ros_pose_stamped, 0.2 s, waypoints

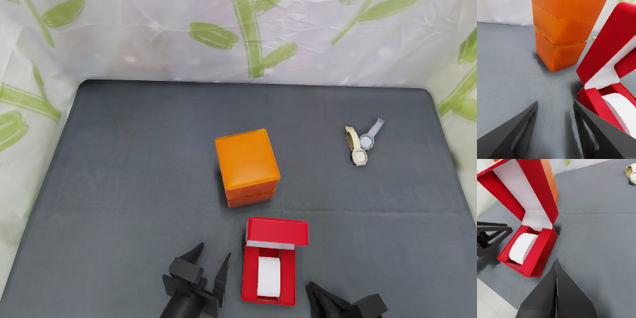R 335 -161 35, 77 38 -52, 26 -92 -28, 0. L 404 27 34, 78 -41 -47, -38 -91 15, 58. Base. Camera 389 -19 552, 38 -2 -92, -4 -100 1
right_pose: {position: {x: 0.3351, y: -0.1606, z: 0.0349}, orientation: {x: -0.871, y: -0.051, z: -0.451, w: 0.190}}
right_gripper: {position: 0.0000}
left_pose: {position: {x: 0.4038, y: 0.0265, z: 0.0336}, orientation: {x: 0.847, y: -0.131, z: 0.488, w: 0.166}}
left_gripper: {position: 0.0577}
base: {forward: 0.0000, left: 0.0000, turn_left: 0.000}

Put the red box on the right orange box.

right_pose: {position: {x: 0.3608, y: -0.1553, z: 0.0301}, orientation: {x: -0.866, y: -0.070, z: -0.453, w: 0.199}}
left_pose: {position: {x: 0.4104, y: 0.0125, z: 0.0296}, orientation: {x: 0.850, y: -0.115, z: 0.491, w: 0.155}}
left_gripper: {position: 0.0579}
base: {forward: 0.0000, left: 0.0000, turn_left: 0.001}
